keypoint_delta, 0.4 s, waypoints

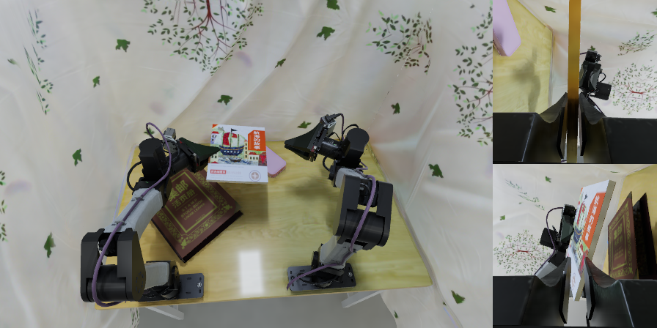R 114 653 520, -88 -3 47, 4 99 13, 16. L -117 660 501, 70 16 69, 14 -99 9, 11. Camera 908, -2 83 56, 100 3 0

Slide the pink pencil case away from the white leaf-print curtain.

R465538582499548513554563549 L400452465465580508450550511
